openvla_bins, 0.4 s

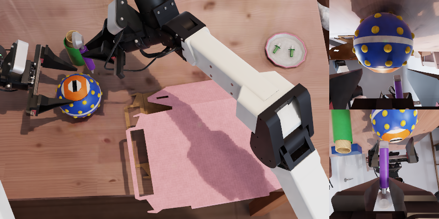R -160 -121 809, -92 22 34, 3 87 -49, 16. L -211 -55 871, 94 14 32, 0 -92 40, 79. Camera 885, 0 -39 -92

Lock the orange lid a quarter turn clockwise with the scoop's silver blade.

117 139 124 134 115 118 0 128 128 128 128 128 128 228
